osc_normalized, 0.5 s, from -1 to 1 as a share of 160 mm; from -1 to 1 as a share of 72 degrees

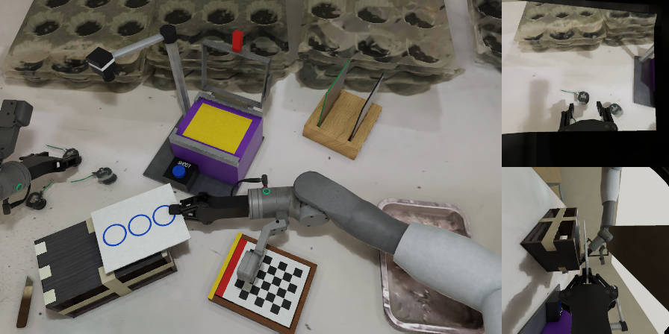R 399 155 132, -5 100 0, 1 0 100, 4. L 558 426 75, 71 -7 -70, -10 -100 0, 57. Camera 125 21 752, 51 -1 -86, -3 -100 0

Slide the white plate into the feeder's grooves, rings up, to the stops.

[0.256, -0.811, 0.137, 0.077, 0.004, -0.276, 1.00, 0.000, 0.000, 0.000, 0.000, 0.000, 0.000, -0.61]
